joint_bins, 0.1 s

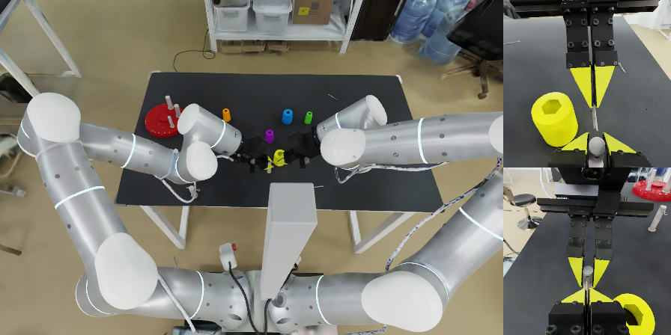R joints 22 -34 -3 129 8 70 -80, 463 -73 72, -7 70 -71, 100 10 0, 2. L joints 6 -51 -2 124 16 83 79, 460 -27 49, -1 -70 -71, -100 1 0, 13. Camera -85 8 969, 50 3 -87, 4 -100 -1

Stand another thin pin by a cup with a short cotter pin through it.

128 128 128 128 128 128 128 0 128 128 128 128 128 128 128 0
